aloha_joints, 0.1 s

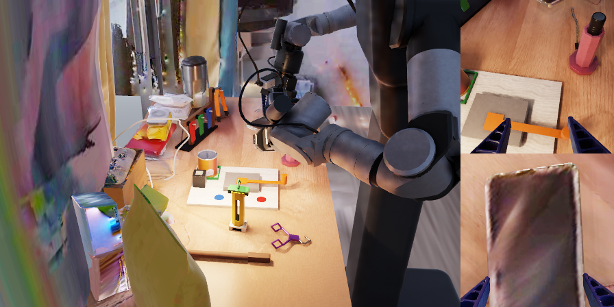R joints 10 -60 6 -109 -65 60 -124, 266 -359 39, 25 27 -93, 72 -70 0, 78. L joints -11 55 -31 -125 77 45 134, 268 35 152, 15 -81 -57, -98 -18 -1, 51. Camera 296 1116 759, 7 -86 -51, -100 -7 0
[-0.187, 0.952, -0.543, -2.174, 1.351, 0.793, 2.344, 0.50, 0.172, -1.052, 0.096, -1.909, -1.135, 1.056, -2.161, 0.75]

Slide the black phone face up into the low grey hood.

[-0.187, 0.952, -0.543, -2.174, 1.351, 0.793, 2.344, 0.49, 0.084, -1.063, 0.140, -1.941, -1.145, 1.114, -2.186, 0.36]
